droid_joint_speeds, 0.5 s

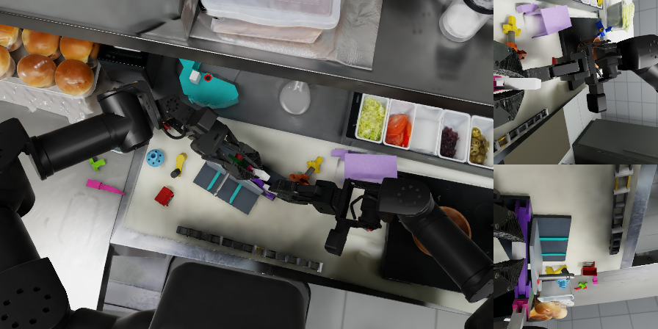R joints -47 -51 80 -86 47 -42 -4, 345 -35 102, 2 87 -49, 15 48 87, 22. L joints -57 50 -83 -90 42 -9 -58, 359 15 191, -28 -86 -42, -95 30 0, 15. Camera 153 -9 1110, 23 6 -97, 23 -97 0

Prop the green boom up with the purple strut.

[0.00, 0.00, 0.00, 0.00, 0.00, 0.00, 0.00, 0.63, -0.01, 0.00, 0.00, -0.01, 0.00, 0.02, 0.01, 0.71]
